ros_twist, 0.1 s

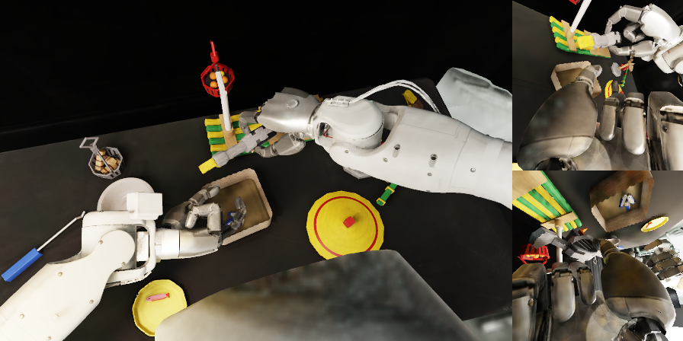R 532 -32 155, 16 41 -90, -89 -32 -31, 27, tips -54 -73 200, -52 -110 200, -28 -75 100, -8 -78 94, 10 -86 82. L 421 43 166, 77 -63 -14, -63 -77 0, 35, tips -48 74 196, -47 118 196, -26 77 97, -6 80 93, 13 86 84. Camera 180 34 788, 41 -8 -91, -20 -98 0

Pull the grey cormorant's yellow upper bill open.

right_twist: {linear: {x: 0.003, y: -0.010, z: -0.051}, angular: {x: 0.26, y: 0.28, z: -0.19}}
right_gripper: {position: 0.000}
right_thumb: {thumb_x: 0.000, thumb_y: 0.000, thumb_z: 0.000}
right_index: {index_x: 0.000, index_y: 0.000, index_z: 0.000}
right_middle: {middle_x: 0.000, middle_y: 0.000, middle_z: 0.000}
right_ring: {ring_x: 0.000, ring_y: 0.000, ring_z: 0.000}
right_little: {little_x: 0.000, little_y: 0.000, little_z: 0.000}
left_twist: {linear: {x: 0.000, y: 0.000, z: 0.000}, angular: {x: 0.00, y: 0.00, z: 0.00}}
left_gripper: {position: 0.037}
left_thumb: {thumb_x: 0.000, thumb_y: 0.000, thumb_z: 0.000}
left_index: {index_x: 0.000, index_y: 0.000, index_z: 0.000}
left_middle: {middle_x: 0.000, middle_y: 0.000, middle_z: 0.000}
left_ring: {ring_x: 0.000, ring_y: 0.000, ring_z: 0.000}
left_little: {little_x: 0.000, little_y: 0.000, little_z: 0.000}
